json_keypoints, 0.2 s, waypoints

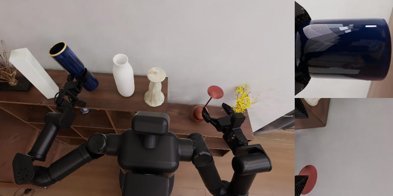R 264 -332 556, 93 27 -26, 28 -96 -1, 105. L 436 441 569, 100 -8 -1, 8 95 -29, 75. Camera -175 4 1358, 49 2 -87, 7 -100 1
{"right": {"points": [152.2, -364.2, 586.6, 246.4, -271.7, 556.6, 280.9, -392.1, 555.4]}, "left": {"points": [316.3, 450.6, 570.0, 439.5, 486.0, 555.3, 432.2, 395.6, 582.9]}}

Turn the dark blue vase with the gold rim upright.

{"left": {"points": [309.6, 461.0, 561.6, 431.3, 479.3, 559.3, 427.3, 425.3, 563.3]}}
